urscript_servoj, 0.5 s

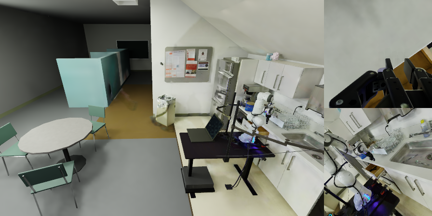R joints 11 -1 22 -147 -4 154 -104, 409 262 804, 14 3 -99, -65 -75 -12, 25. Camera -1380 -1827 2036, 4 91 -41, 100 -4 0
servoj([0.1964, -0.0148, 0.3892, -2.5593, -0.0625, 2.6877, -1.8096])
rq_move(183)

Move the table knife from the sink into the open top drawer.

servoj([0.0509, -0.0553, 0.1868, -2.5317, 0.0031, 2.5937, -2.2483])
rq_move(181)
